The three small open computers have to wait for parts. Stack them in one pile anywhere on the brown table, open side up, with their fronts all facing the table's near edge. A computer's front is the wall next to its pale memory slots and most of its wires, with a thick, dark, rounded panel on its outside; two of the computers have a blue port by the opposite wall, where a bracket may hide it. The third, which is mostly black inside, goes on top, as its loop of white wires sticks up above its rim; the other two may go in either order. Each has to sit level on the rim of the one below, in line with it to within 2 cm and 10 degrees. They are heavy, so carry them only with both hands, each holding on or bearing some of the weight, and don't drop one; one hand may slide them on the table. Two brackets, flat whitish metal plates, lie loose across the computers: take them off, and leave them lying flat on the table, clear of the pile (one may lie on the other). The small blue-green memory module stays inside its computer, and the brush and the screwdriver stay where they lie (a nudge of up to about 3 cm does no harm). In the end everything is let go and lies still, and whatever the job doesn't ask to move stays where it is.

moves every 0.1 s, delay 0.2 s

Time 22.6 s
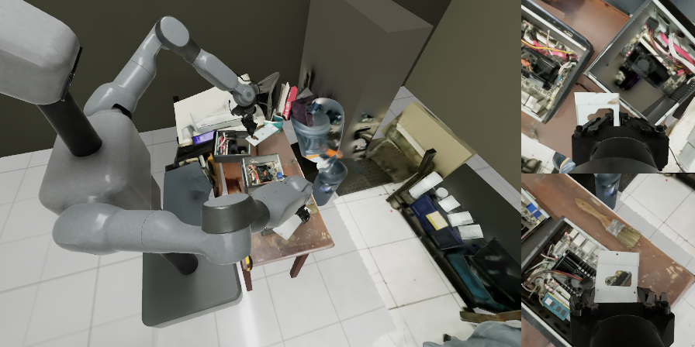C553 R543734361512598517580500440074e487603292 L494728482509599507433501575011e424592473

R502504475501518498490e496489495 L521506510500516498490
R503507475501519498490e496489499 L520512510501516499490
R503509473500518498490 L520517510501516499490
R502515478501516498490 L518525507500514499490
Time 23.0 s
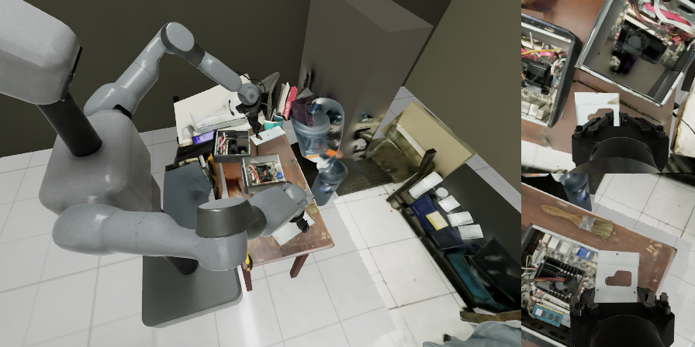C553 R544736352519597514561500421074e486601289 L502731486512599505454501589011e427597473

R501520479501514498490 L516529507500511499490
R498520482501511499490 L512526505501509499490
R498520488501507500490 L508521503501505499490e515513491
R500520493500505500490 L506517500e514509490
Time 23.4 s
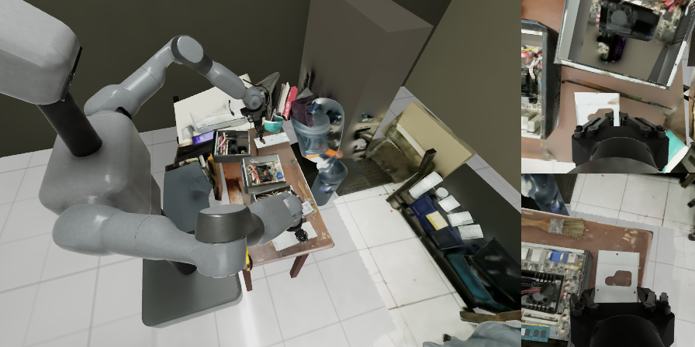C553 R545741344525596511542499409074e486602287 L508741489514599503472501596011e433606472

R500519494500503500490 L503514501500502500490
R500515497500502500490e503515495 L503511501
R501512497e502514493 L503509501
R500509498500502500490 L503507499501501500490
